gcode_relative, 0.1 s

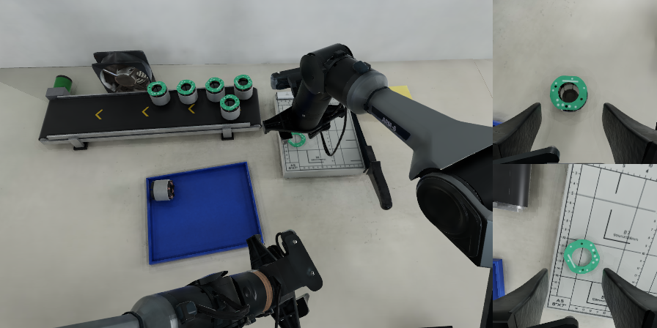R 439 -113 40, 10 3 -99, 20 -98 -1, 53. L 149 -75 29, 21 -53 -82, -93 -37 1, 62. Camera 89 9 589, 46 -2 -89, -4 -100 0

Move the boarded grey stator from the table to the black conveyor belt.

T1 G91 G1 X1.3 Y-0.2 Z0.2 A0.0 B0.0 C0.0 S53.1
T2 G91 G1 X0.0 Y0.0 Z0.0 A0.0 B0.0 C0.0 S62.4
